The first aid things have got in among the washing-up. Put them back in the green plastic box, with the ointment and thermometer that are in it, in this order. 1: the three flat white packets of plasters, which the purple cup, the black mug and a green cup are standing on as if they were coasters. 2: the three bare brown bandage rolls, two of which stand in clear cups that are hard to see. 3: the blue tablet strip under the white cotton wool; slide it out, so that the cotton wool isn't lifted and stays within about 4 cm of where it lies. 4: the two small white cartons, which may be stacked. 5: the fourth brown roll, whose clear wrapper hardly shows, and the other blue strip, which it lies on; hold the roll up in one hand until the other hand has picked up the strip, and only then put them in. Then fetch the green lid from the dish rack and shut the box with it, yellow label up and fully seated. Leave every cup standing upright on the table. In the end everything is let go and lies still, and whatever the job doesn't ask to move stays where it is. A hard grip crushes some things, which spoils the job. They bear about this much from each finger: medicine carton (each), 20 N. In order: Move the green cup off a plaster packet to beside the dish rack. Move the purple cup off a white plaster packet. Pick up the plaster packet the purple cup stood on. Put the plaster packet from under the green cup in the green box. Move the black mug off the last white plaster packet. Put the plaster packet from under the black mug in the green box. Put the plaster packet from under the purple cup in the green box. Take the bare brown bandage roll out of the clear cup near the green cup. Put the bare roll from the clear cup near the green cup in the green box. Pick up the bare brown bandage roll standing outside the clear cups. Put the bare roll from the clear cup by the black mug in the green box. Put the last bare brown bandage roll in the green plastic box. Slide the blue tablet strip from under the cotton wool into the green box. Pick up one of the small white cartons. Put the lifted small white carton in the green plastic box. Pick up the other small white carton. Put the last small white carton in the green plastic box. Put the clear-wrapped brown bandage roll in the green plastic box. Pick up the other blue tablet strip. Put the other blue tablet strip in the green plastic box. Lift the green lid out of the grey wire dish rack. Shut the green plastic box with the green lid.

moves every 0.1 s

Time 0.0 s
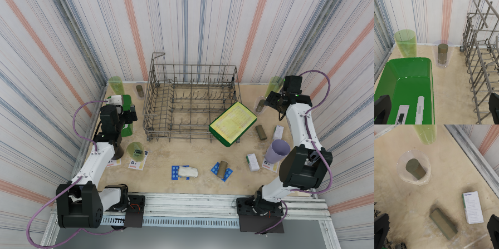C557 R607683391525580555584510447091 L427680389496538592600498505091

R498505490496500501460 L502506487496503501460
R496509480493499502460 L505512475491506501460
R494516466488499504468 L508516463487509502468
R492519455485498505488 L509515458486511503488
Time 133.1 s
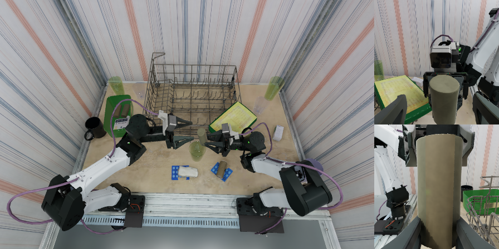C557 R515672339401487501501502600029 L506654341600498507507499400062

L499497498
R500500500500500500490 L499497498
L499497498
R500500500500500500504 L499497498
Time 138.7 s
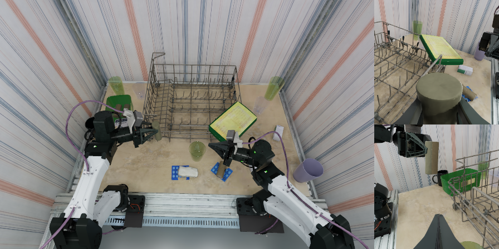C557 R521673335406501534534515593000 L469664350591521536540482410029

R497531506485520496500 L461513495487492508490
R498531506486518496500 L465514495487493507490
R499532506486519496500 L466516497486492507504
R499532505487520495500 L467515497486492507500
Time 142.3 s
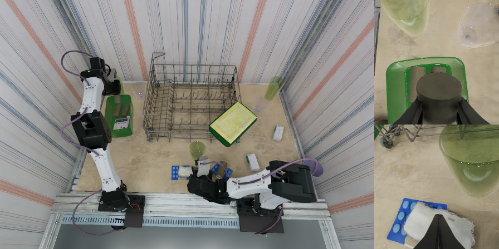C557 R506721329461553575592530526000 L408694423503589546600494506029

R503504499500500497500 L488513495491494504504
R503504499 L489512496492495504500
R503504499 L490512496492495504490
R502504499 L490512495492495504490
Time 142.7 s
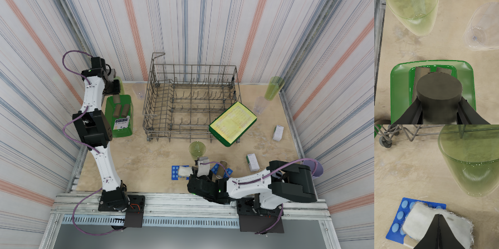C557 R506721329461553575592530526000 L406696425499590544599496509029

R502504499 L490511495492496504490
R502504499 L492510493493497503504
R502504499 L494508491493498503500
R502504499 L495507490493498502490
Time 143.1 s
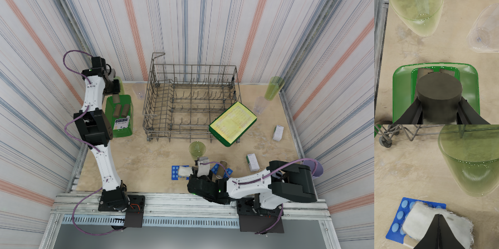C557 R506721329461553575592529526000 L405697426498590544599497511029

R502503500 L495507490494498502490
R502503500 L495506491494498502490
L495507491494498503504
L495507491494498503500
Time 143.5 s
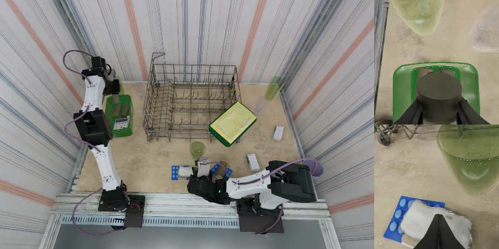C557 R506721329462554575592528526000 L405697426498590543599497511029

L495507491494498502490
L496507491494498502490
L496507491494498502490
L496507491494499502504
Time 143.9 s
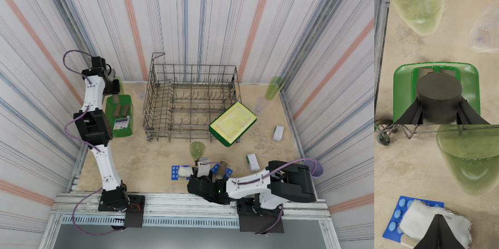C557 R506722329462554575592528526000 L405697426498590543599497511029

L496507491494499502500
L496507491494499502490
L496507491494499502490
L496507491494499502504
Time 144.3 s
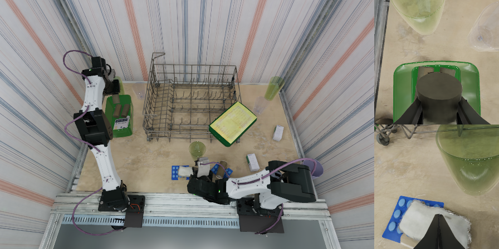C557 R506722329462554575592528526000 L405697425497591542599497512029

L496506492495499502500
L497504494496499502490
L498502496
L498501498
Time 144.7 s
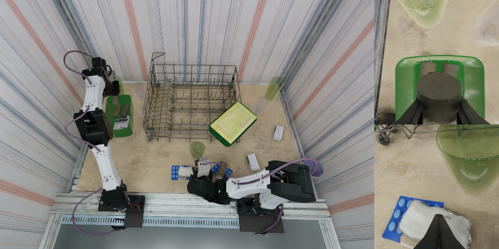C557 R506722329462554575592528526000 L404698424496592539599499513029

L499501499499500501504
hold
L499500500500500501490
L498513501497500500490
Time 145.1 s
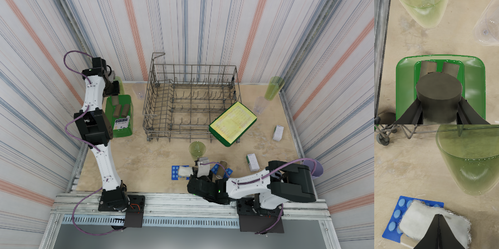C557 R506722329462554575592528526000 L404699424496592539599499513029

L498526503494501500490
L498539503491501499504
L498545500489501499500
L499544498488502499490
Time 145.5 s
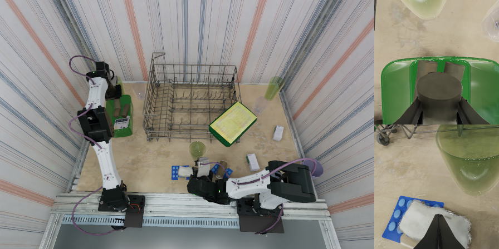C557 R506722329462554575592528526000 L404711425497595530599499513029

L500540497489502499490
L500531498492502500504
L501526496494502500500
L501515496497502500490
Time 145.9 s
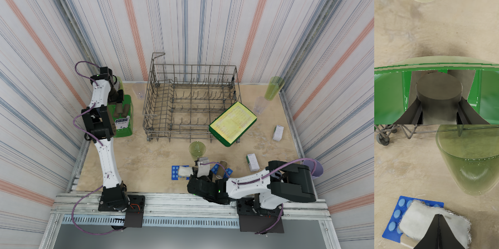C557 R506722329462554575592528526000 L403721425498597523599499513029

L501507497498502501490
L501506497499502501516
L501506497499502501516
L501505497499502501511
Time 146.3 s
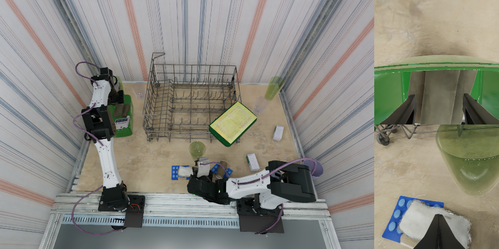C557 R506722329462554575592528526000 L403722425498597522599499513044

L501503498
L501502499
L501502499
L501489496501502501500
L502475493503502501500
L503454486505502502500
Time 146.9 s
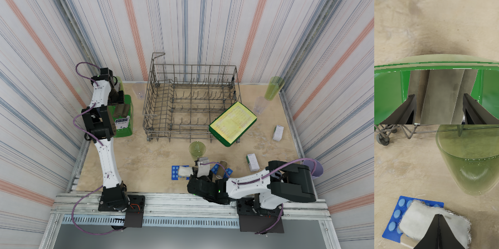C557 R506722329462554575592528526000 L403722424498598522599499513044

L504433479508502502500
L506431468510507502500
L508441459509511501500
L510460455507514500500
